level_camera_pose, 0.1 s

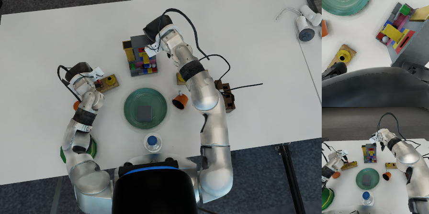R -6 556 390, 0 100 -4, -68 3 73, 85, tips -30 34 121, -30 133 122, -53 48 55. L -257 650 304, 36 92 16, -42 1 91, 33, tips 26 60 122, 29 109 119, 58 47 55. Camera 725, 0 96 29, 100 0 0
R499639348500600496432503573085t500500500i500500500m500500500 L436663326536592516458501591033t500500500i500500500m500500500

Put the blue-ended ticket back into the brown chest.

R499642347502600493432506573090 L435658326536592515459501591040i500499500
